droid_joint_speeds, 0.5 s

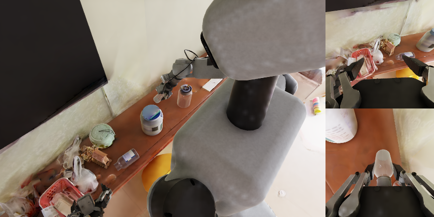R joints -38 34 -15 94 -3 -36 -43, 495 -283 74, 37 12 -92, 89 -32 32, 46. L joints 119 -73 -71 -134 -24 27 34, 293 343 249, 78 -19 -59, -24 -97 0, 100. Camera -14 269 995, 39 -44 -81, -75 -66 0

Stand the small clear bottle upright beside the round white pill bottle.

[0.64, 0.17, -0.49, -0.40, -0.55, 0.24, -0.69, 0.99, 0.00, 0.00, 0.00, 0.00, 0.00, 0.00, 0.00, 0.00]
